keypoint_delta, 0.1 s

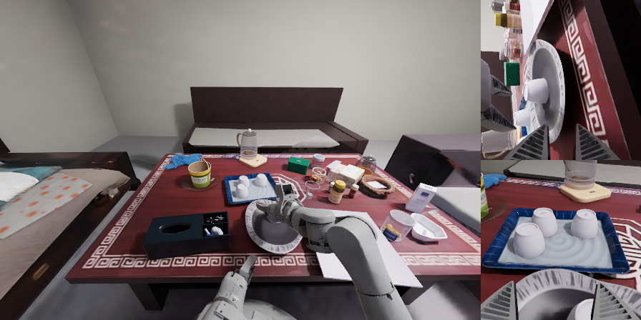R 123 511 524, -20 55 81, 97 1 23, 83. L 43 538 285, 39 43 82, -18 91 -38, 27. Base. Camera 624, 1 50 87, 100 -1 0

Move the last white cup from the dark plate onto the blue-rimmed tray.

R531504472501502502511499500 L500500500499504499501496502
